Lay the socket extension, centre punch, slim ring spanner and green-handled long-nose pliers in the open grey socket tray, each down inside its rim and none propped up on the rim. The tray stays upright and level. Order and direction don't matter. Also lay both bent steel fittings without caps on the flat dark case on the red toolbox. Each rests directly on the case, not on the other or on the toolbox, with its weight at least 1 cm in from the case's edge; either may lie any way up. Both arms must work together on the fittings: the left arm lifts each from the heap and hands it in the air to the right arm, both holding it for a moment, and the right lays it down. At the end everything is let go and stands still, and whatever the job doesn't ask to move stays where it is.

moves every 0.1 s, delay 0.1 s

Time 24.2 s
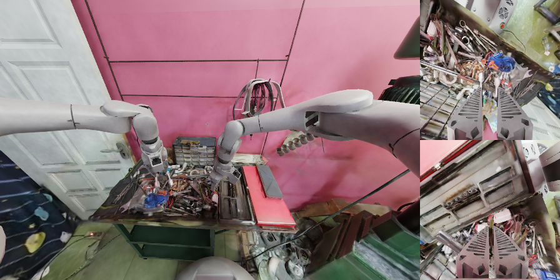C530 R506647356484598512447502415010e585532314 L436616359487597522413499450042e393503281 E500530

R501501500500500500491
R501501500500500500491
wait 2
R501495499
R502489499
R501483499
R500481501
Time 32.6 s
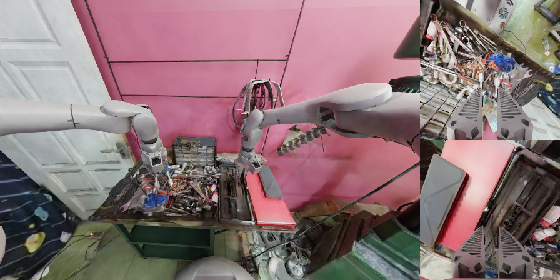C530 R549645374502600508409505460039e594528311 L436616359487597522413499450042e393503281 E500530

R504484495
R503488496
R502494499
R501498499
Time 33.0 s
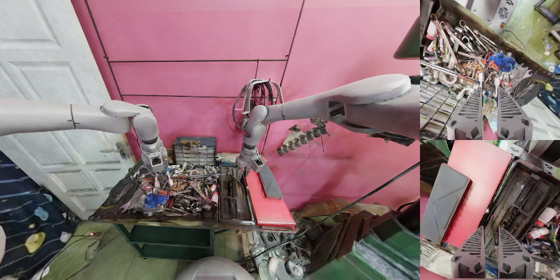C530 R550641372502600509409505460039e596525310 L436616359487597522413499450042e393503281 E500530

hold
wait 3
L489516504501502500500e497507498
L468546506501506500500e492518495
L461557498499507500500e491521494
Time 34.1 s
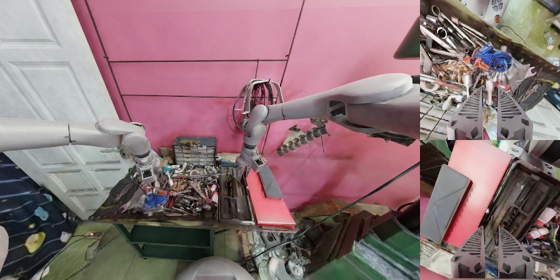C530 R550640372502600509408505460039e596525310 L425632360488597523410499457042e390509280 E500530

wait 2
L499506503500500500492
L499511505500501500492
L499509503
L499509502
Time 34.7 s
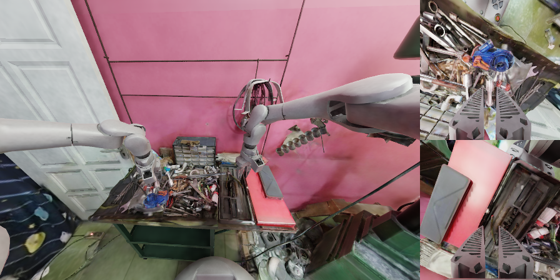C530 R550640372502600509408505460039e596524310 L424634361488596524410500457033e391509281 E500530

L499512503e508494511
L499515503e510494513
L499510509
L500506505
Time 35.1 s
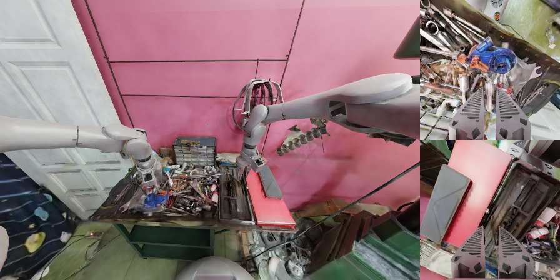C530 R550640372502600509408505460039e596524310 L424639363489597523409500458033e393508284 E500530

L499506500
L499506500
L498507501
L498507500
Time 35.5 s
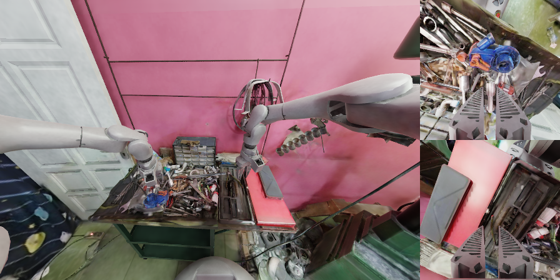C530 R550640372502600509408505460039e596524310 L424641364489597524409500458033e394509286 E500530

L499505500
L499503500
L499501500499500500479
L500501499499500500479
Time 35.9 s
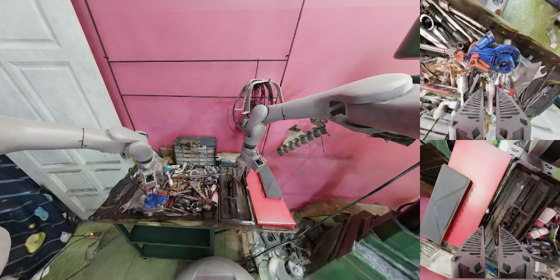C530 R550640372502600509408505460039e596524310 L424643364488597523409499458029e395509286 E500530

L501501499500500500488
L501500499500500499488
L501500498500500500488
hold
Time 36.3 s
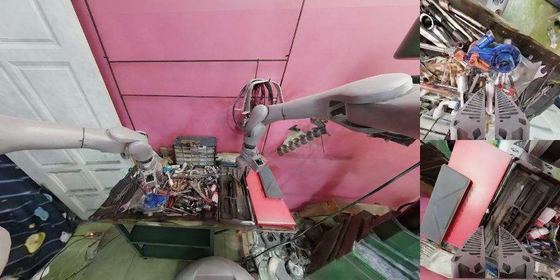C530 R550640372502600509408505460039e596524310 L424643364489597523409500458025e395509286 E500530

hold
L500494499
L500488500
L501484501
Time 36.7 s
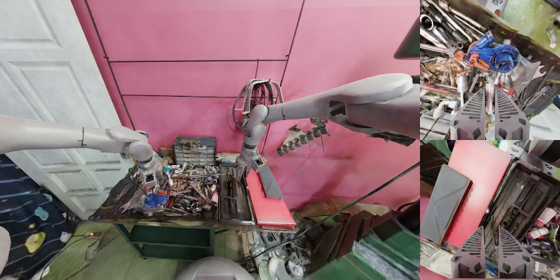C530 R550640372502600509408505460039e596524310 L424642364488597523409499458025e395509286 E500530

L501483502
L502482503
L502481504e501488496
L502481504e502487496
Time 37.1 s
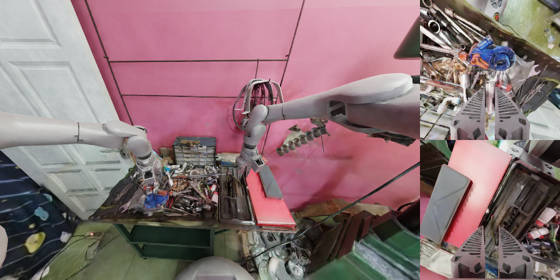C530 R550640372502600509408505460039e596524310 L423636363488597522409499458025e394507284 E500530

L502484505
L502485503
L501485500
L501483501
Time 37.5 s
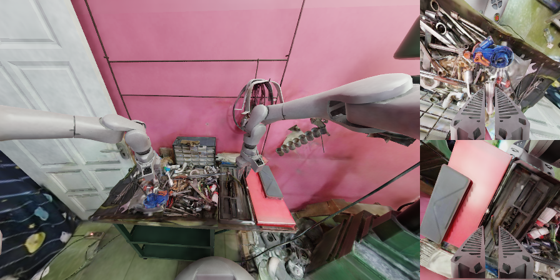C530 R550640372502600509408505460039e596524310 L424631364488597523409499458025e394503283 E500530

L502482501e502487495
L502481502e503485496
L503479505
L503480504
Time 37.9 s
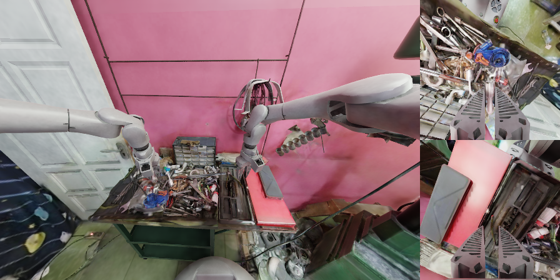C530 R550640372502600509408505460039e596524310 L424625363488597522410499457025e395500281 E500530

L501486501
L501491502
L501496502e502494500
L501497502e503495500
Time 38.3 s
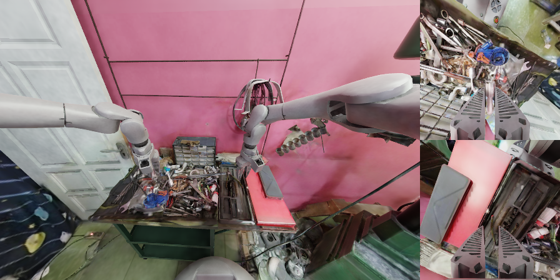C530 R550640372502600509408505460039e596524310 L424622363488597523409499458025e395498280 E500530

L501496503
L501497503
L501497503
L501498502
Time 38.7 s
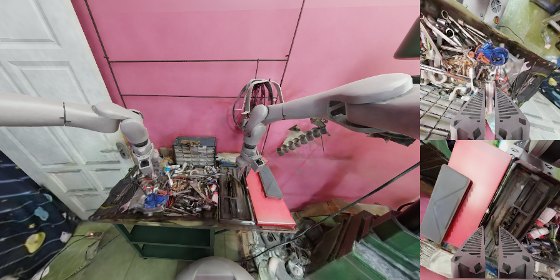C530 R550640372502600509408505460039e596524310 L424621363488597523409499458025e395497280 E500530

L500498501
hold
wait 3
L512502501500502497490e500502501
L544507502500507489490e500507505
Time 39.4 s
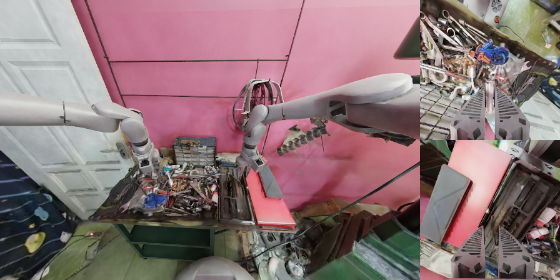C530 R550640372502600509408505460039e596524310 L425620364489597524409500458025e395497281 E500530

L585512498500512480490e499515509
L614510488499516472490e498522511
L628502474498518467490e497526511
L625490465497517466490e497528509
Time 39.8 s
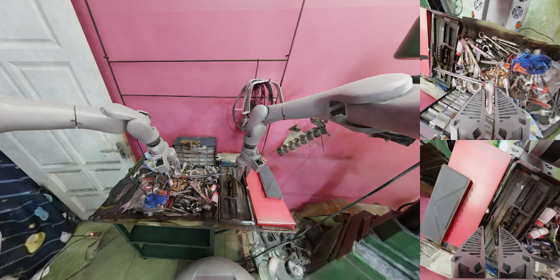C530 R550640372502600509408505460039e596524310 L462620365524594525408530475025e395502283 E500530

L609480461497515469490e497527507
L582479463497511475490e497522505
L548486472497507484490e498515502
L519495486498503493490e499507501
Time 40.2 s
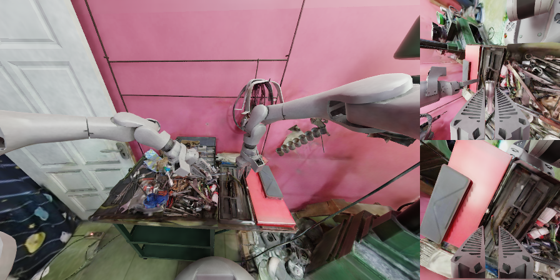C530 R550640372502600509408505460039e596524310 L502611353562577516423563491025e394510286 E500530

L505501494
L501501497
L500502497
L501501497
L501502497
L500501498
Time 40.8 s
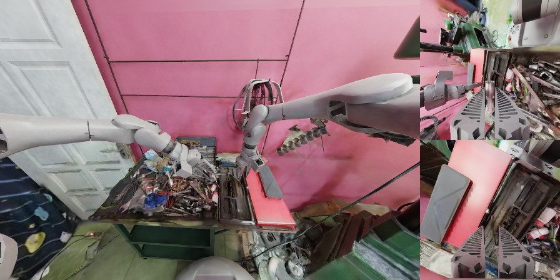C530 R550640372502600509408505460039e596524310 L505610351565575514426566491025e394512286 E500530

hold
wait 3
R497499499500500503500e506498497
R490496494500503509500e517492490
R479490489501507518500e532484481
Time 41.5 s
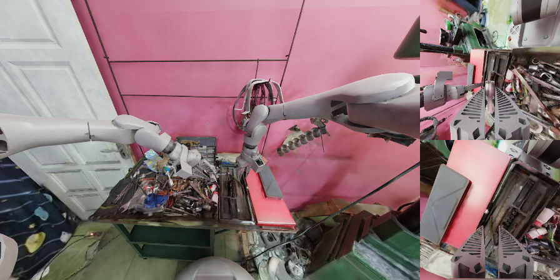C530 R549640371499600508408502460039e599524308 L505611351565575514426566491025e394512286 E500530

R464479485502510527500e543480470
R450464483502511534500e549480461
R439447482503512539500e548485455
R435432484504511540500e544490451
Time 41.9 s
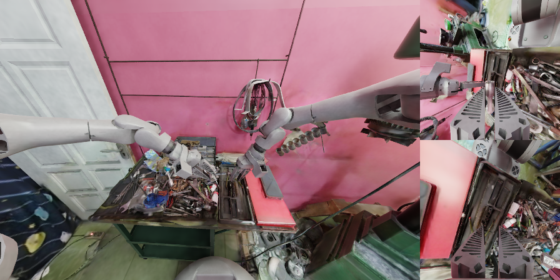C530 R533632362462592511410466472039e613518297 L505611351565575514426566491025e394512286 E500530

R438423487505510538500e536496454
R450427492505508532500e526500462
R469448497504505521500e515501475
R487475501503502509500e506501489
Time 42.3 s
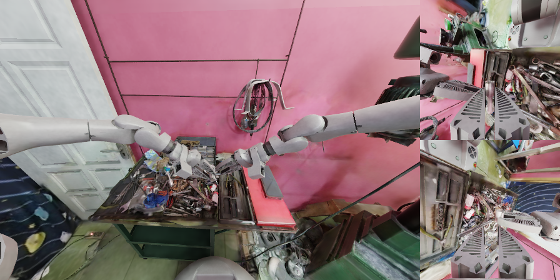C530 R511606356427565521432430479039e626516282 L505611351565575514426566491025e394512286 E500530

R497492502
R499497501
hold
hold
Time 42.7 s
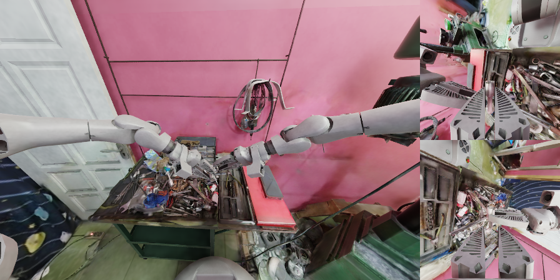C530 R509602356424561523435427479039e627516280 L505611351565575514426566491025e394512286 E500530

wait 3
R496503502500500500491
R492507504500500500491
R489509505500500500495
R488510505
R488510504
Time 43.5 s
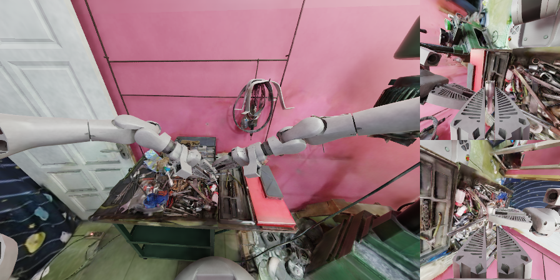C530 R506604358424561523435427478029e626517283 L505611351565575514426566491025e394512286 E500530

R488510503
R487510503
R487510503
R492507501
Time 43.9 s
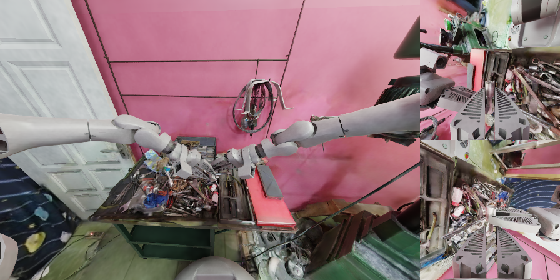C530 R502608360424561523435427478029e623518287 L505611351565575514426566491025e394512286 E500530

R495504501
R495503502
R496502501
R498501500
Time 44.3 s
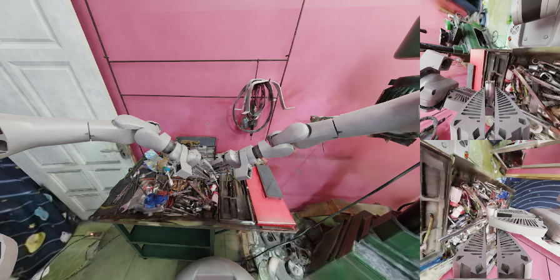C530 R500610360424561523435427478029e622518289 L505611351565575514426566491025e394512286 E500530

R498499500499500500477
R498499500499500500477
R499500500500500500491
R499500500500500500491
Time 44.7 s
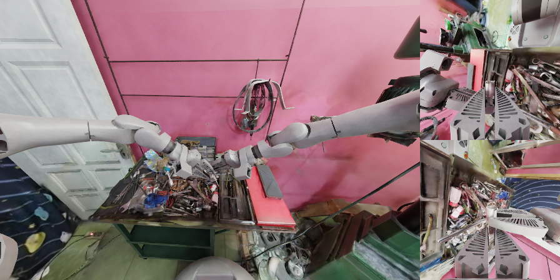C530 R500610360424561523435427479016e621518289 L505611351565575514426566491025e394512286 E500530

R499500500500500500491
hold
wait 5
L501500499500500500520
L501500499500500500520
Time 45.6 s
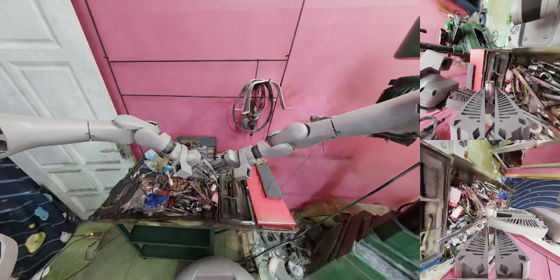C530 R499610360424561523435427479016e621518290 L505611351565575514426566491027e394512286 E500530

L500500499500500500516
hold
hold
hold
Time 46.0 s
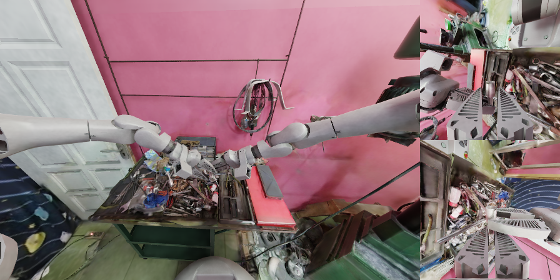C530 R499610360424561523435427479016e621518290 L505610351565575514426566491043e394512286 E500530

hold
L497497500
L494494499
L493491498
L494492498
R501496500 L492490498
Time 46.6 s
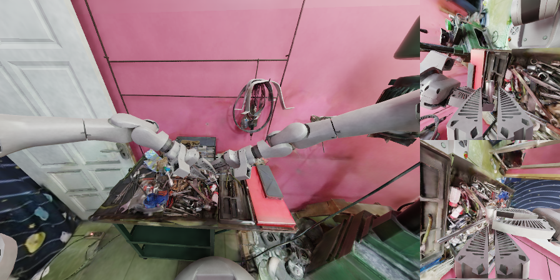C530 R499610360424561523435427479016e621518290 L503609350565575514426566491043e393511284 E500530

R501493500 L491488498e497492493
R500491500 L491489499e498492493
R500491499 L492486500
R500490499 L490487500
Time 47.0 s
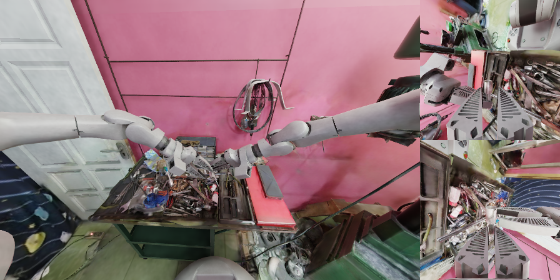C530 R500608360424561523435427479016e621518289 L500605349565575513426566491043e391509281 E500530

R500491500 L490489499
R499494500 L494494500
R499496500 L497497501
R499498499
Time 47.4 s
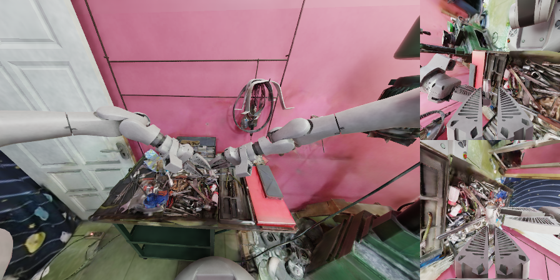C530 R500606360424561523435427479016e622517289 L497602349565575514426566491043e390509279 E500530

R499498499
R500498499
R500498500
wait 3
R508507504500501497490e499499501
R530528517499504489490e496497504
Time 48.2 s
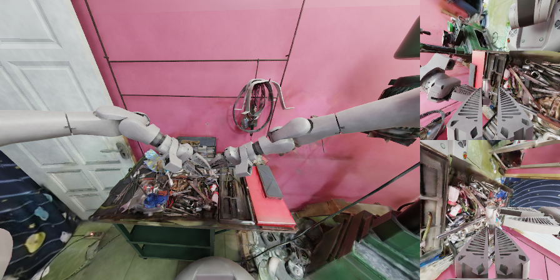C530 R500606361424561523435427479016e621516289 L497602349565575514426566491044e390509279 E500530

R563552534498508478490e492495509
R595565545498511469490e488494513
R619564548498513464490e485493515
R633550546498514461490e483493516
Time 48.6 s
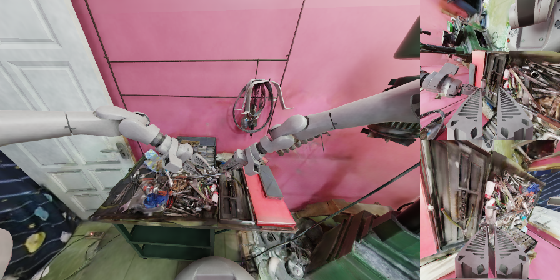C530 R529626375452583529413453490016e618514292 L497602349565575514426566491044e390509279 E500530

R634529541499513462490e482494516
R621511533499512467490e484495514
R596499523500509474490e487496511
R560495513500506483490e491497507
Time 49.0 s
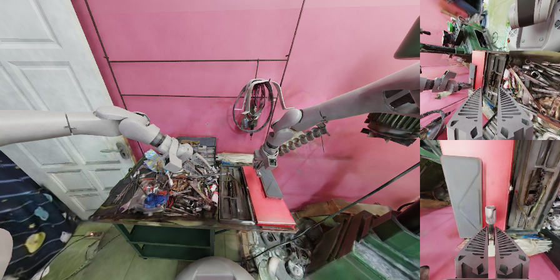C530 R580636390502595532400499508016e613512297 L497602349565575514426566491044e390509279 E500530

R525498504500502493490e496499503
R507501500
R503502499
R502501499
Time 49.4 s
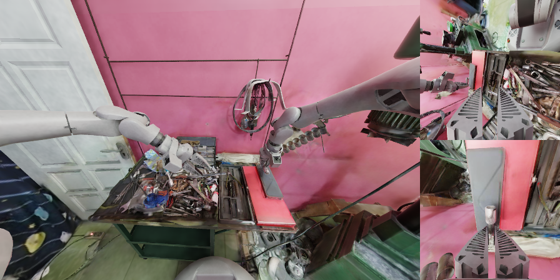C530 R590635393512594532401509511016e611511299 L497602349565575514426566491044e390509279 E500530

R503501499
R503501500
hold
hold
hold
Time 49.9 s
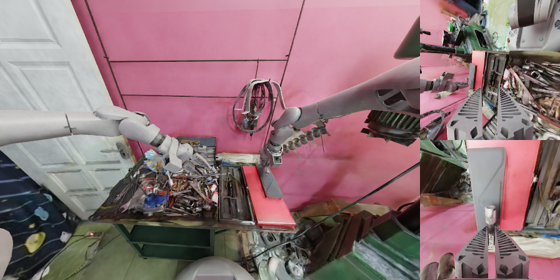C530 R590635393512594532401509511016e611511299 L497602349565575514426566491044e390509279 E500530

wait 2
R501506500
R501511500
R502513501
R502512501
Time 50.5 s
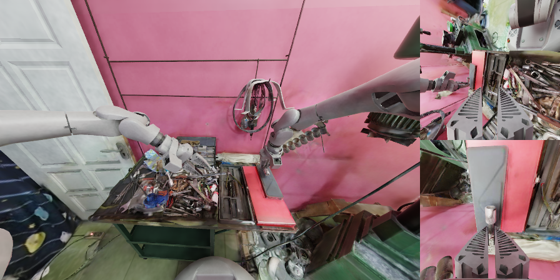C530 R591638392513594532401510510016e611513299 L497602349565575514426566491044e390509279 E500530

R502511501
R501511501
R500506501
R500502501
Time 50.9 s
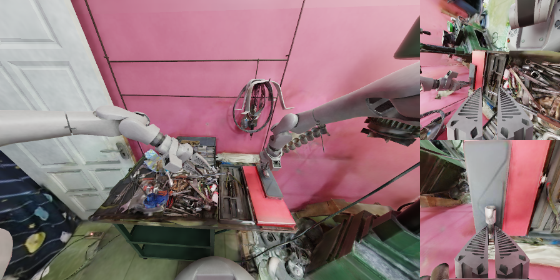C530 R591642393513594532401510511016e610515300 L497602349565575514426566491044e390509279 E500530

R500500502500501500514
R500500501500501500513
R499499500500500500511
hold
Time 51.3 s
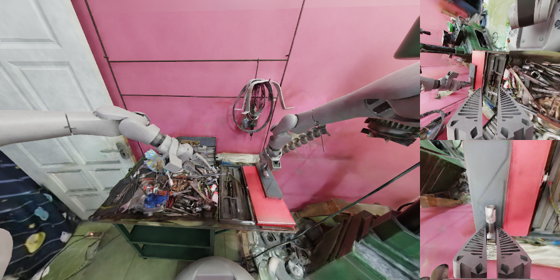C530 R592642393513594532401510511026e610515300 L497602349565575514426566491044e390509279 E500530

hold
hold
R499493499
R498488497
R497485495
